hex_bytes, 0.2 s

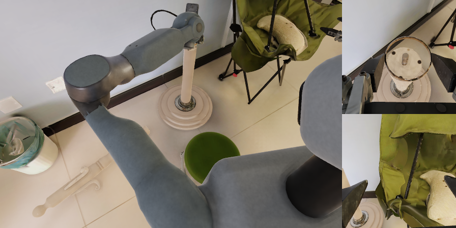R 583 454 663, -52 23 82, 84 -1 53, 101. L 98 609 756, 14 71 69, 98 -2 -19, 63. Camera 1147, 0 86 51, 100 0 0

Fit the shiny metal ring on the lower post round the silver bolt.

8008008008008008000007D97EA82D80980380C79B
